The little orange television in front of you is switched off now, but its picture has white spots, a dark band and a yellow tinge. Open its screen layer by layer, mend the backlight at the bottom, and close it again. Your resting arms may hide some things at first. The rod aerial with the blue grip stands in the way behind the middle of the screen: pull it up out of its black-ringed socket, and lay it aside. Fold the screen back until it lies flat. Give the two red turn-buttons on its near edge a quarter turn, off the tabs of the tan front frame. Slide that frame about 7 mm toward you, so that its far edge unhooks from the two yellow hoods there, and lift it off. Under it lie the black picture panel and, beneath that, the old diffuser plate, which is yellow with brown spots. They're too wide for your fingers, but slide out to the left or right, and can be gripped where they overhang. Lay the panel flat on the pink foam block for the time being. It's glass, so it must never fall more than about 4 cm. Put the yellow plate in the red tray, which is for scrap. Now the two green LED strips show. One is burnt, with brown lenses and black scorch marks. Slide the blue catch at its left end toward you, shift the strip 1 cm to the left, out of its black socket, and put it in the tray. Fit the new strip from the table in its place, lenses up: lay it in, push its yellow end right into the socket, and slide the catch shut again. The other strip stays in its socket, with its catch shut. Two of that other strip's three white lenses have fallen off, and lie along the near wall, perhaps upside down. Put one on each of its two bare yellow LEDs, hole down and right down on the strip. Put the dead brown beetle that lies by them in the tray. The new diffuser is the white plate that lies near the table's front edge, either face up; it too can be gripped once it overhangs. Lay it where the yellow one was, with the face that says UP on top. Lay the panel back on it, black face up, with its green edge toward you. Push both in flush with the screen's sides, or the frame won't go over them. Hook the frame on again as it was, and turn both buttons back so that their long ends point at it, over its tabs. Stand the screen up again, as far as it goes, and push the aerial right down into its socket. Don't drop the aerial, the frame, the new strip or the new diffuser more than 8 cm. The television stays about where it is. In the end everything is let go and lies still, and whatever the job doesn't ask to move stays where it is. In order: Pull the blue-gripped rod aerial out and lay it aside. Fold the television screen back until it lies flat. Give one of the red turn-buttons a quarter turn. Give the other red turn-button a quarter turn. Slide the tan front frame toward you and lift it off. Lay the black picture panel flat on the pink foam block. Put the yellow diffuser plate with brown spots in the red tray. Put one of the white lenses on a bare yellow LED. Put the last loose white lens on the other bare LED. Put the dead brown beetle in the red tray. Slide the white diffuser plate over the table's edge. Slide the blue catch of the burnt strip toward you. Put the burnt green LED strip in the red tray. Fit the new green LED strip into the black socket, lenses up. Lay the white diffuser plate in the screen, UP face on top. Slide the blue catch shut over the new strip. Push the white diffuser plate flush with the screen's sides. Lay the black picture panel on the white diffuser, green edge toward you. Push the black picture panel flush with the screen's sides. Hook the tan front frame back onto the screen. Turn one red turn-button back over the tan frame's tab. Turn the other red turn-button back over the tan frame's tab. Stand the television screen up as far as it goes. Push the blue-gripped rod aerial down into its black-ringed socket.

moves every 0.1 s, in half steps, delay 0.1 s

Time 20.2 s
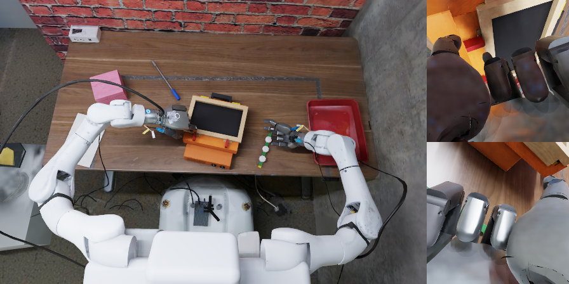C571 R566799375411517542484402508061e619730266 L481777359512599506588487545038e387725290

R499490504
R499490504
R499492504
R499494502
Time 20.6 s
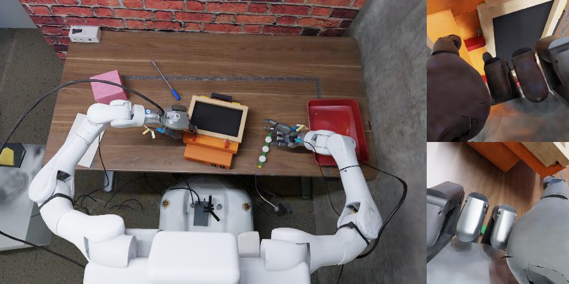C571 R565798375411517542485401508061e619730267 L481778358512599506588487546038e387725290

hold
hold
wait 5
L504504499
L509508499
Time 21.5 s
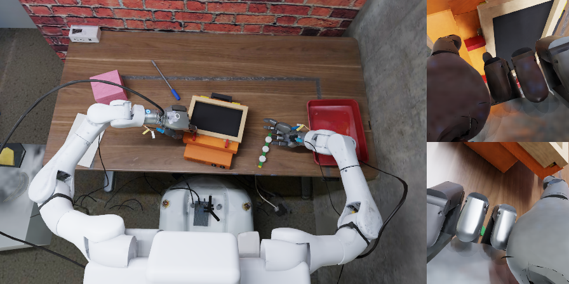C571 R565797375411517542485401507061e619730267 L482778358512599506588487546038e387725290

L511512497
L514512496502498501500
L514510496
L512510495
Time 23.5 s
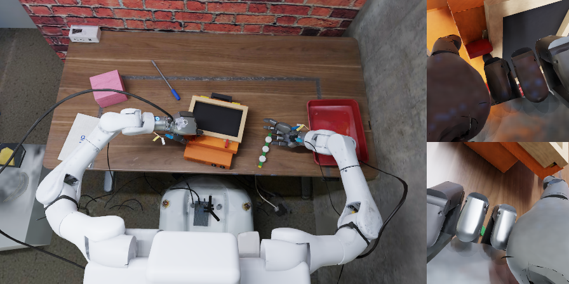C571 R565797375411517542485401507061e619730267 L488787357512599507587487548038e390730289

L491502514
L494500511
L492500512
L489498513
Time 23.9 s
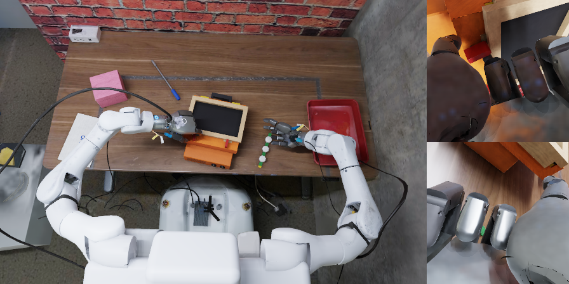C571 R565797375411517542485401507061e619730267 L487788358512599506587487547038e390730290

L487498515
L486498512
L482500509
L480500508
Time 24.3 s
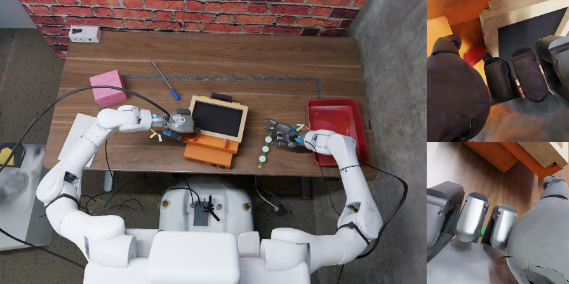C571 R565797375411517542485401507061e619730267 L485788360512599506587486547038e390730290

L485500508
L486500504
L485500499
L485500499
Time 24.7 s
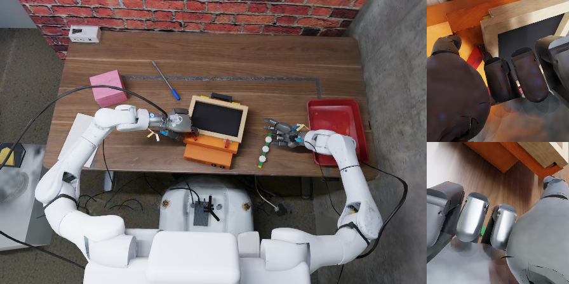C571 R565797375411517542485401507061e619730267 L483788360512599506587486547038e389729290

L487500496
L485500495
L489500496
L492502498
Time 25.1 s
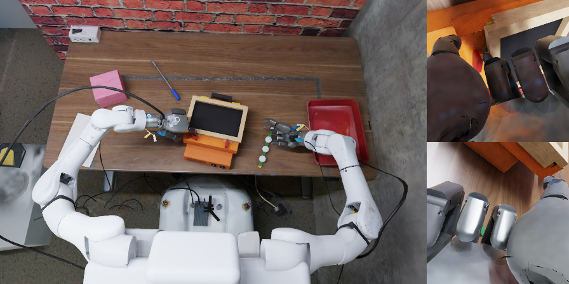C571 R565797375411517542485401507061e619730267 L480788360512599506587486548038e388728289

hold
L498494499
L499488502
L501484504
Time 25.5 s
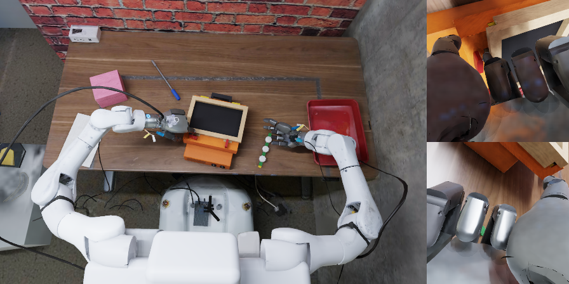C571 R565797375411517542485401507061e619730267 L480787360512599506587487548038e388728288

L500482506
L500482506
L499484504
L499484504
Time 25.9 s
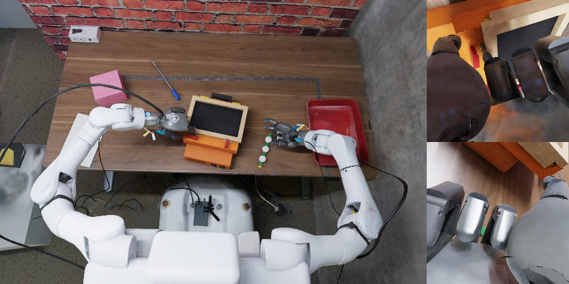C571 R565797375411517542485401507061e619730267 L480784360512599506587487548038e388727289

L499486504
L499490504
L499496504
hold
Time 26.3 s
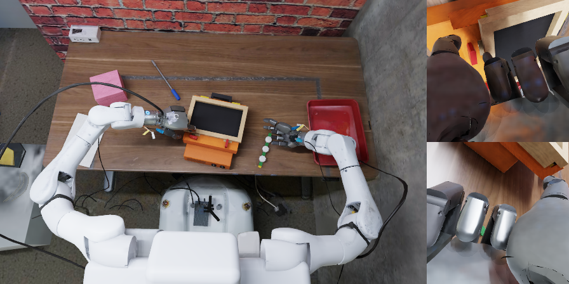C571 R565797375411517542485401507061e619730267 L480782360512599506587487548038e388726290

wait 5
L528500492
L557500485
L572498479
L575500476
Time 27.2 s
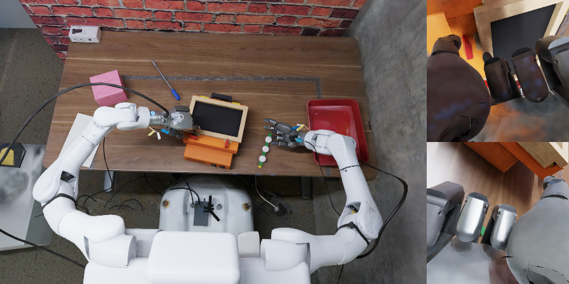C571 R565797375411517542485401507061e619730267 L486782360511599507587487548038e389728291

L574500478
L573498475
L573500477
L574500478501500498500
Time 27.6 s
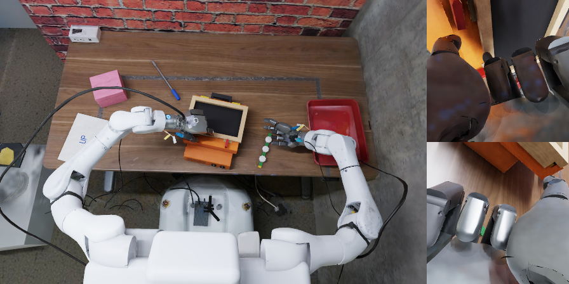C571 R565797375411517542485401507061e619730267 L499782357511599507587487548038e394733293

L573500477
L573500475
L575502476
L573500477
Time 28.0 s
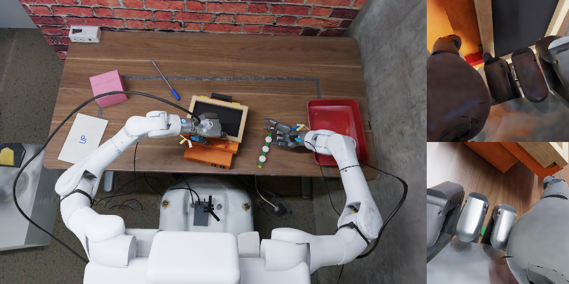C571 R565797375411517542485401507061e619730267 L515783353511599507587487548038e401738296

L547508484
L526518492
L509526497
L504530495
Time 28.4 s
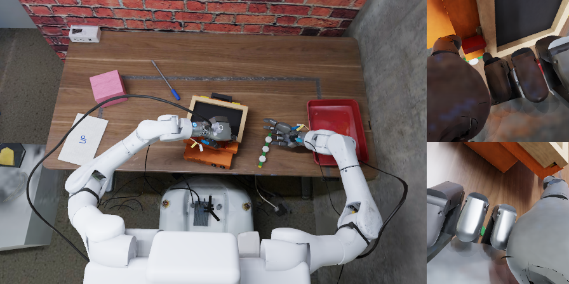C571 R565797375411517542485401507061e619730267 L521785351512599508587486548038e405741297

L495518503
L491508510
L486502517
L481500519
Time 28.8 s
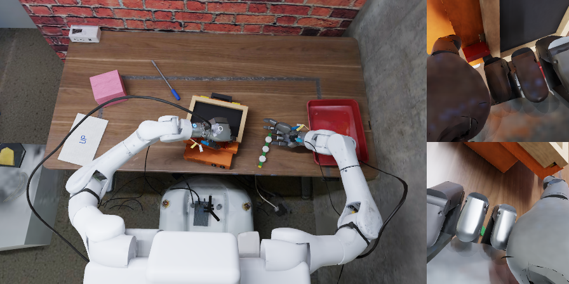C571 R565797375411517542485401507061e619730267 L520788352512599507587486547038e406741297

L476498515
L475498511
L477500505
L479500500
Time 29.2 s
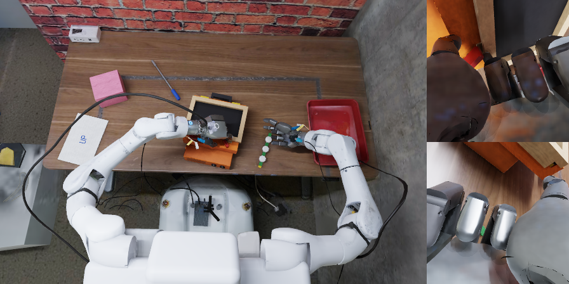C571 R565797375411517542485401507061e619730267 L516787354512599507587486548038e404740296

L481500494
L485500489
L490502491
L496502494
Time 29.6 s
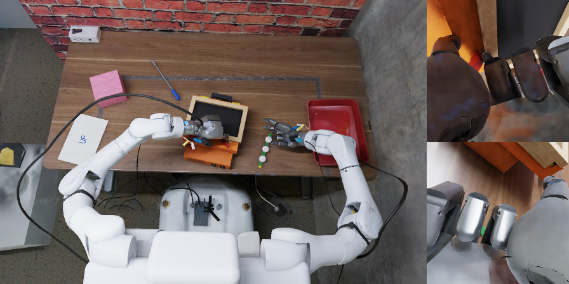C571 R565797375411517542485401507061e619730267 L513787354512599508587486548038e401739295

L499480502499498497500
L502458507499496497500
L504460514494484494490
L501474515489472490490
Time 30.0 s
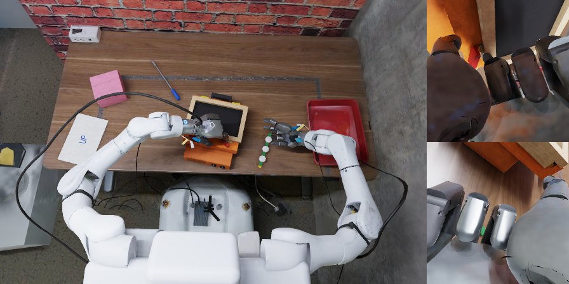C571 R565797375411517542485401507061e619730267 L513783354513599506585486551037e401738295

L499492508486468491500
L501496503484468491500
L503494503485468489500
L501494504485468489500
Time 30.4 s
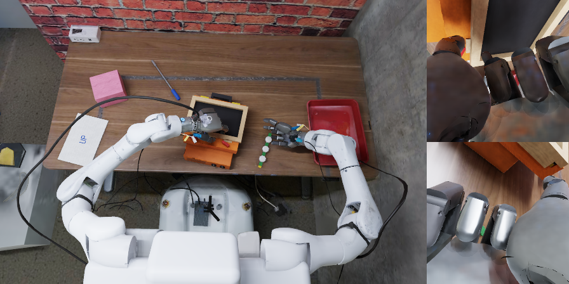C571 R565797375411517542485401507061e619730267 L513780357519598500571486569030e400741290

L501494503485468489500
L503492503485468489500
L506492502485468489500
L506492502485468489500
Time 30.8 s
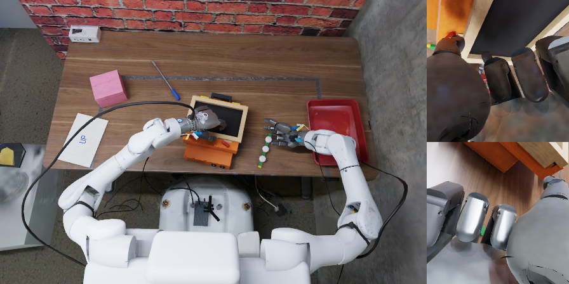C571 R565797375411517542485401507061e619730267 L513778360527596495549490587030e401747284

L506492502485468489500
L506492502485468489500
L508490502485468487500
L508490502485468487500
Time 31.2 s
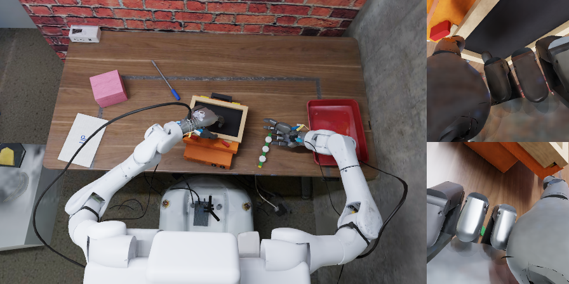C571 R565797375411517542485401507061e619730267 L513777361534594493530496595030e404751281

L507494498490482492500
L506498494495496496500
L503500497
hold
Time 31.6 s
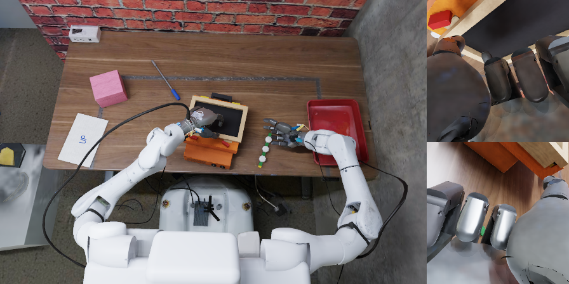C571 R565797375411517542485401507061e619730267 L514776361539592492520500598030e407754279

hold
L502504494505512504510
L503508490512526508510
L498510493515530511506
L497510495515530511500
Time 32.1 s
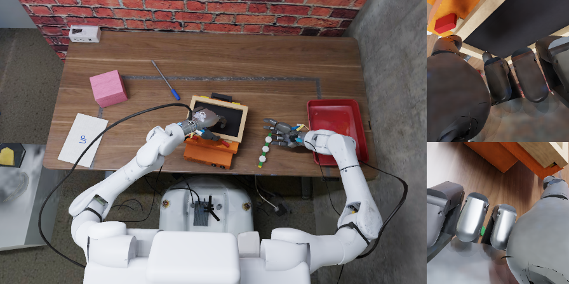C571 R565797375411517542485401507061e619730267 L515777359534594493534495594037e405752281

L498510493515532511500
L497510495515532511500
L497508495513530511500
L499508496513530511500
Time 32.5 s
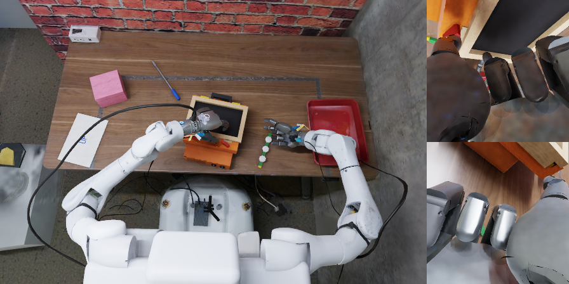C571 R565797375411517542485401507061e619730267 L516779357527596495552490585037e402747284

L502508494515532511500
L502508494515532511500
L499508496515530511500
L499508496515530511500
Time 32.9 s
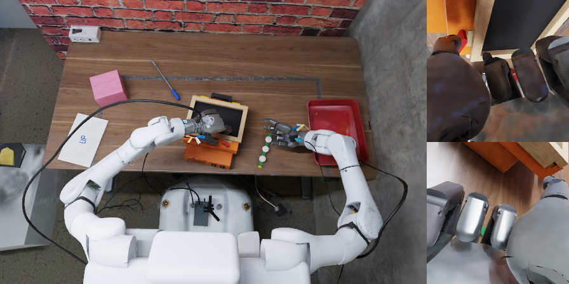C571 R565797375411517542485401507061e619730267 L517780355520598499571486569037e401743290

L502510494513532511500
L504510495514532509500
L503516499511522506500
L501522498507512504500
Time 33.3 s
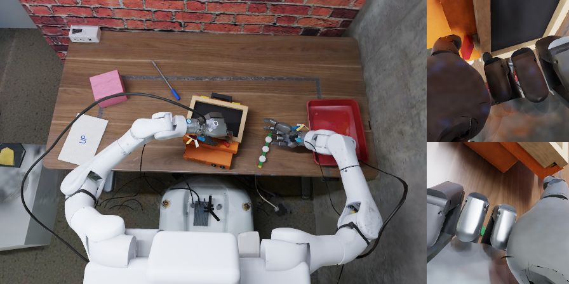C571 R565797375411517542485401507061e619730267 L517783354514599506584485552037e403739296

L501528498501506503500
L503528497
L490518497
L479506493
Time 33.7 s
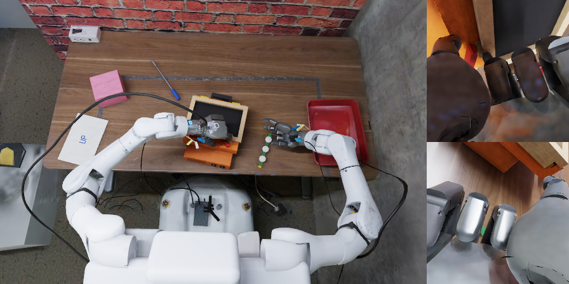C571 R565797375411517542485401507061e619730267 L517787354512599507587486548037e403739296

L474502489
L479500487
L489502488
L496502494
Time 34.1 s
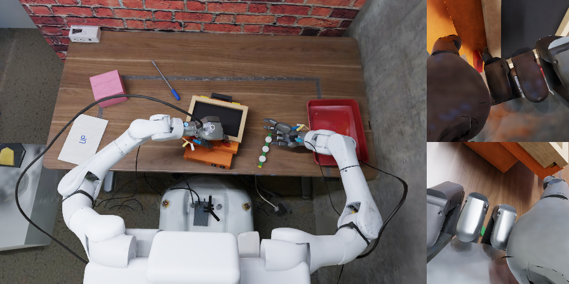C571 R565797375411517542485401507061e619730267 L513788352512599507587486548038e401739295

L499480502500498500500
L501458509498496499500
L504458514494484494491
L503474518490470491491
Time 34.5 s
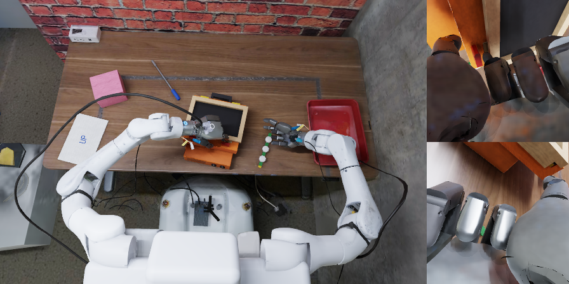C571 R565797375411517542485401507061e619730267 L513783353513599505585486551037e400738294

L499492508487466489500
L499498502484468491500
L501496504484468491500
L503494505485468489500
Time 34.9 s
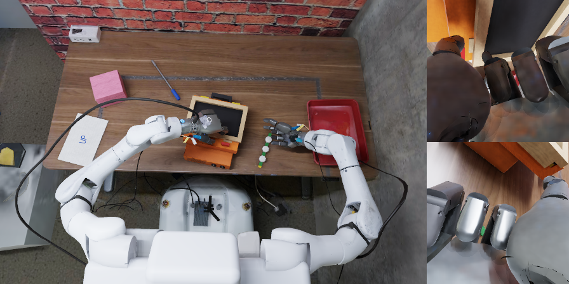C571 R565797375411517542485401507061e619730267 L513780356519598500570486570031e399741289

L506492502485468489500
L504494501485468489500
L506492502485468489500
L505494504485468489500
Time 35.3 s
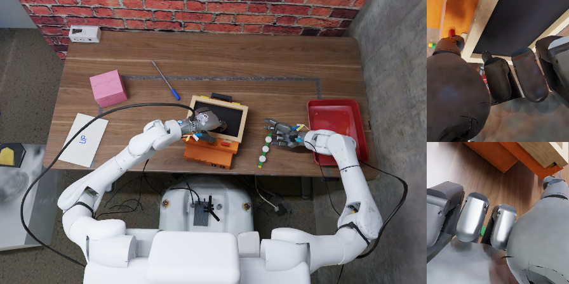C571 R565797375411517542485401507061e619730267 L513779358527596495549491587031e400747283

L507492504485470489500
L505492504485468489500
L504490506485468489500
L508490502485468487500
